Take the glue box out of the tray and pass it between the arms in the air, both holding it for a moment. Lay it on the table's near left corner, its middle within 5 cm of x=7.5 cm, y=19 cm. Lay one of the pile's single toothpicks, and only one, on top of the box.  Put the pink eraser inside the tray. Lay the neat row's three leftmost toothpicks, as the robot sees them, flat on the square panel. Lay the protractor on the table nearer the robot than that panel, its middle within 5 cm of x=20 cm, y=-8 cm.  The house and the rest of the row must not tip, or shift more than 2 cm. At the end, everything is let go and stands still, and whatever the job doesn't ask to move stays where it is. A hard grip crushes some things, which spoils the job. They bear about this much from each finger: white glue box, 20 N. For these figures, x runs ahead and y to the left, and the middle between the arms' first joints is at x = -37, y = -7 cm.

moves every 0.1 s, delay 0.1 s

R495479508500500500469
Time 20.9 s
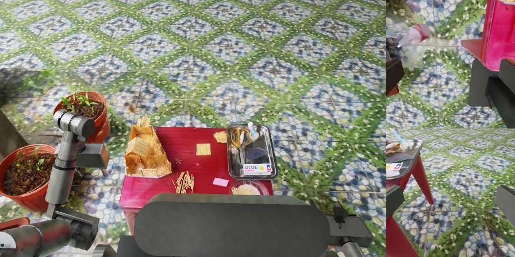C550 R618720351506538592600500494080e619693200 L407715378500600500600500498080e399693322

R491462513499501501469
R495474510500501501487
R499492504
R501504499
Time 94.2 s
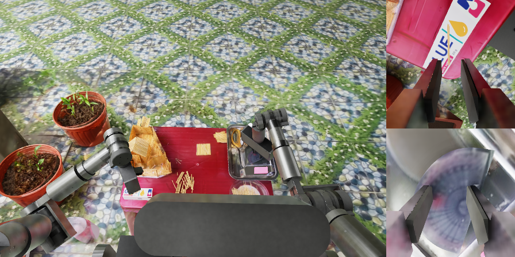C550 R575744419520596520567501426029e582676328 L443726371499600500545501411015e386685329

R500501497
R500501497
R499501498
R499501498e506503500
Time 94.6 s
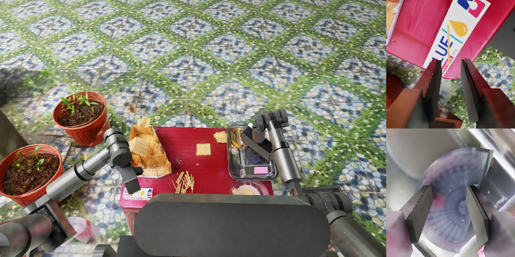C550 R575745419520596520567501426029e582677327 L443726371499600500545501411015e386685329

R499501497e506504499
R503500498
R500500497
R499501497
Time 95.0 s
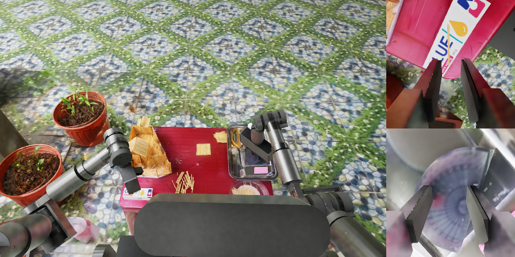C550 R573745417519596520568501427029e582678327 L443726371499600500545501411015e386685329

R500501497
R500501497
hold
hold
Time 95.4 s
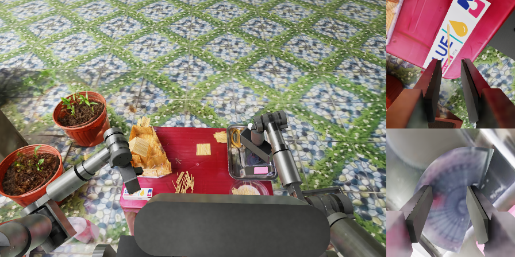C550 R573745416519596520568502426029e582679326 L443726371499600500545501411015e386685329

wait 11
R500496500
R500492500
R499492501499508502535
R498493501498516503535
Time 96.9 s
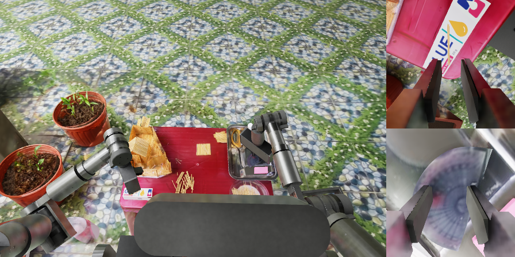C550 R574744415520596518566501425039e582679326 L443726371499600500545501411015e386685329

R496492501497517504516
R496492501497517505500
R497492502498517505500
R497492502497517504500
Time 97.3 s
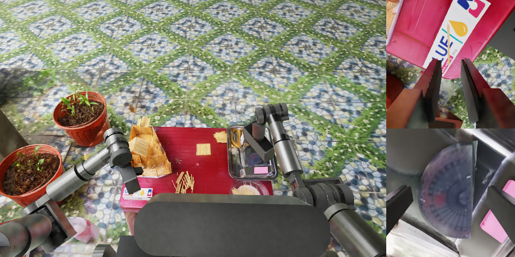C550 R573742415517598509543501410064e582671331 L443726371499600500545501411015e386685329

R498495501498509502500
R499497501
hold
hold
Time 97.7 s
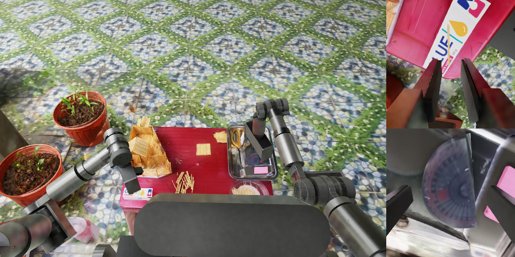C550 R572740415515599505533500405064e582667335 L443726371499600500545501411015e386685329

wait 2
R499503501500496500500e500504498
R498509501500489500500e500508495
R498510500500488500500e500510494
R499506498500494500500e500507496
hold
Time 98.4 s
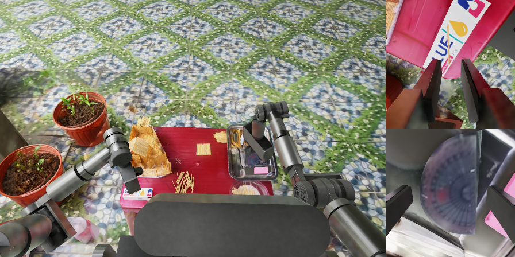C550 R572743415514599507545500411064e582668334 L443726371499600500545501411015e386685329

hold
hold
hold
R499501501
R499502501
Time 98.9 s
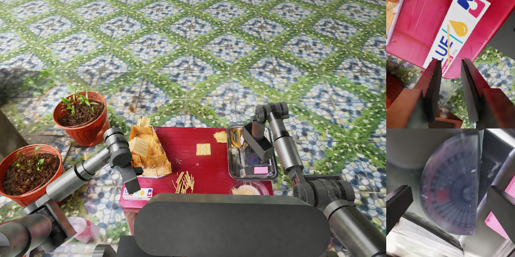C550 R572743415514599507545500411064e582669333 L443726371499600500545501411015e386685329

R500502500
R500502500
R500502500
R500502500
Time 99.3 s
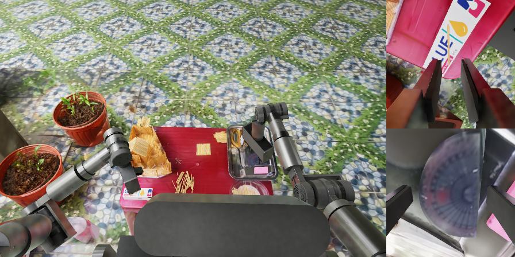C550 R572744415514599507546500411064e582669333 L443726371499600500545501411015e386685329

R500502500
R500503500
R500503500
R500502500
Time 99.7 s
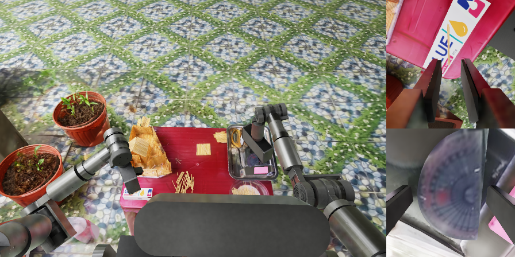C550 R571745415514599507546500411064e582669333 L443726371499600500545501411015e386685329

R500502500
R500502500
R500502500
R500500500
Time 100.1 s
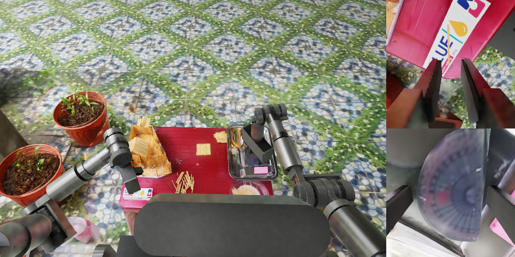C550 R571746416514599507546500411064e582669333 L443726371499600500545501411015e386685329

R500500500
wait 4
R500501500500500500495
R500500500500500500495
R500500500500500500494
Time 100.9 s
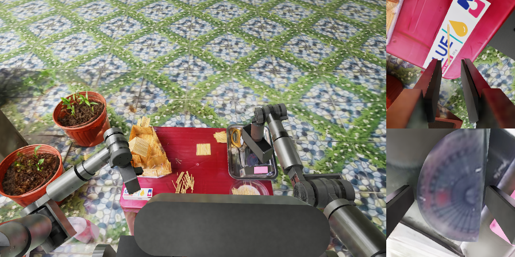C550 R571746416514599507546500411061e582668333 L443726371499600500545501411015e386685329

R500500500500500500494
R500500500500500500494
R500500500500500500494
R500501500500500500495
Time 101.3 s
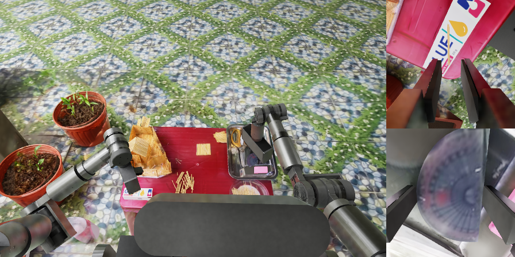C550 R571746416514599507546500411056e582668334 L443726371499600500545501411015e386685329

R500500500500500500495
R500500500500500500507
hold
hold
hold
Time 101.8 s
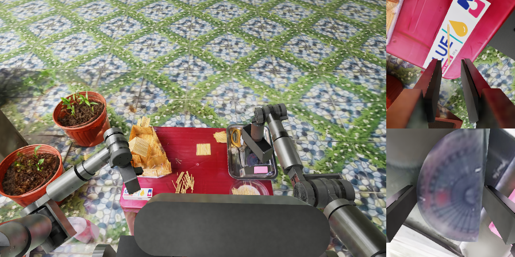C550 R571746416514599508546500411056e582669333 L443726371499600500545501411015e386685329

R500494498
R500488496
R497480494
R495472491
R481467489
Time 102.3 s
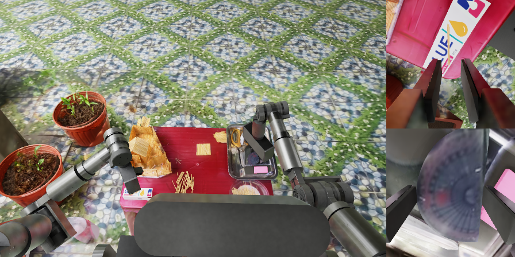C550 R571739414514599507545500411056e581670332 L443726371499600500545501411015e386685329

R469464487
R461461486
R459460487
R474475493
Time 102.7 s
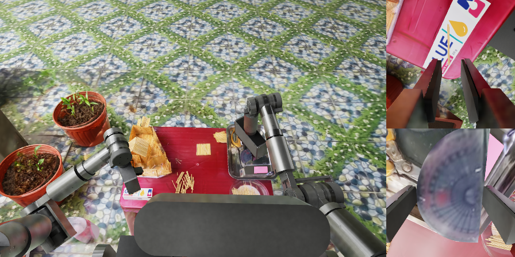C550 R561727408514599507545499411056e575670330 L443726371499600500545501411015e386685329

R491492500
R500499500e504500502
Re505501502
R502500501
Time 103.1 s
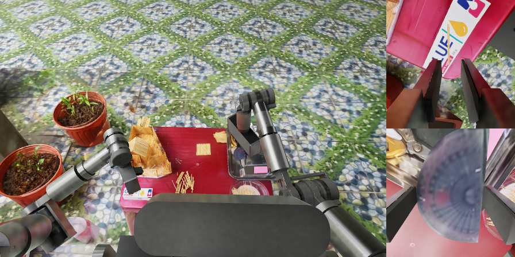C550 R553720407514599508546500411056e571667330 L443726371499600500545501411015e386685329

hold
hold
hold
hold
R499501500500499500500e500500500
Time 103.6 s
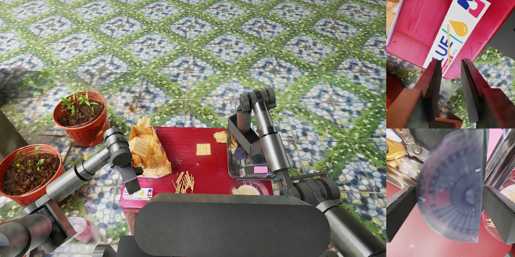C550 R553720407514599508546500411056e571667330 L443726371499600500545501411015e386685329

R496502501500495500500e500500500
R492505501499490500500e500501499
R489507500499485500500e499502499
R486509500499481501500e499504497
